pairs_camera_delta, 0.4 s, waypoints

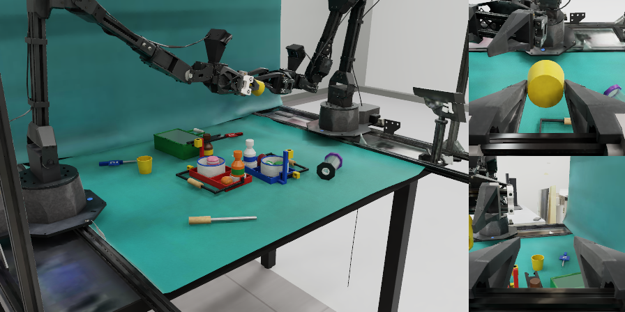R 50 -228 1296, -89 -5 -46, -42 -32 85, 53. L 40 -188 1171, 75 1 66, 63 25 -73, 35. Camera 463, 0 -94 -35

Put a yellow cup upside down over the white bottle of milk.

R: position x=+1 y=+1 z=+10 rotation rx=+0.4 ry=+1.1 rz=-0.3 grip=+1 | L: position x=+31 y=+14 z=+20 rotation rx=-14.7 ry=-5.3 rz=+16.6 grip=-11
